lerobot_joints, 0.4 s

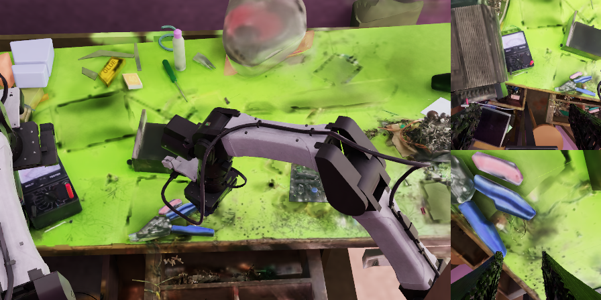R joints 50 131 110 -65 0 4, 298 44 58, 6 5 -100, 71 -70 0, 44. L joints 13 77 98 -83 7 10, 279 356 314, 47 -1 -88, 1 -100 2, 94. Camera -331 129 1040, 61 -11 -78, -18 -98 0
{"right_j1.pos": 49.8, "right_j2.pos": 130.9, "right_j3.pos": 110.4, "right_j4.pos": -64.6, "right_j5.pos": 0.5, "right_j6.pos": 3.8, "right_grip.pos": 47, "left_j1.pos": 13.2, "left_j2.pos": 77.4, "left_j3.pos": 97.7, "left_j4.pos": -82.9, "left_j5.pos": 7.1, "left_j6.pos": 10.1, "left_grip.pos": 100}

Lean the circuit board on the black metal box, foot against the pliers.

{"right_j1.pos": 44.6, "right_j2.pos": 122.6, "right_j3.pos": 104.5, "right_j4.pos": -67.0, "right_j5.pos": 1.4, "right_j6.pos": 14.6, "right_grip.pos": 60, "left_j1.pos": 13.2, "left_j2.pos": 77.4, "left_j3.pos": 97.7, "left_j4.pos": -82.9, "left_j5.pos": 7.1, "left_j6.pos": 10.1, "left_grip.pos": 100}
